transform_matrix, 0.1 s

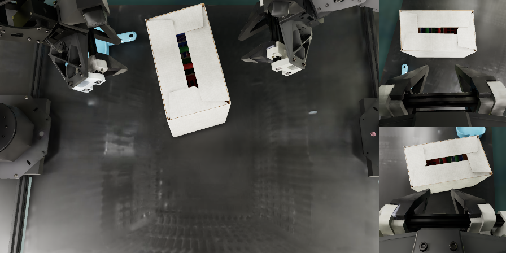R 128 -79 241, -5 70 -72, 100 5 -1, 39. L 96 153 277, 14 -55 -82, -96 -26 1, 49. Camera -165 8 802, 24 3 -97, 1 -100 -3
right matrix: -0.028 0.999 -0.046 0.128 0.716 0.052 0.696 -0.079 0.697 -0.013 -0.717 0.241; gripper: 0.039
left matrix: 0.222 -0.964 0.144 0.096 -0.790 -0.264 -0.554 0.153 0.572 0.009 -0.820 0.277; gripper: 0.049

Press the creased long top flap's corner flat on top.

right matrix: -0.039 0.999 -0.033 0.143 0.698 0.051 0.714 -0.087 0.715 0.005 -0.699 0.265; gripper: 0.050
left matrix: 0.223 -0.964 0.144 0.096 -0.790 -0.265 -0.553 0.153 0.571 0.009 -0.821 0.277; gripper: 0.050
